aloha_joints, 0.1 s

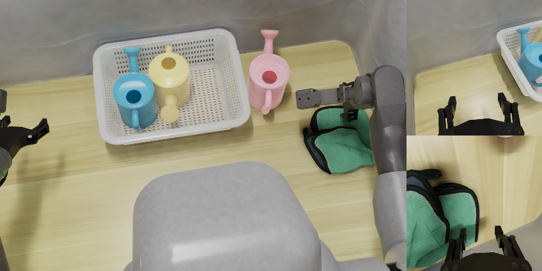R joints 13 22 3 -83 -72 -1 76, 479 -376 50, 35 -6 -93, 93 -4 35, 48. L joints 8 25 -20 -115 -10 57 -32, 464 346 193, 78 -18 -60, -22 -98 1, 72. Camera -28 40 1151, 39 -6 -92, -14 -99 0
[0.146, 0.435, -0.343, -2.009, -0.166, 0.991, -0.564, 1.00, 0.231, 0.378, 0.048, -1.444, -1.264, -0.019, 1.334, 0.66]

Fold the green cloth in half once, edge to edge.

[0.146, 0.435, -0.343, -2.009, -0.166, 0.991, -0.564, 1.00, 0.306, 0.422, -0.038, -1.341, -1.191, -0.022, 1.334, 0.48]
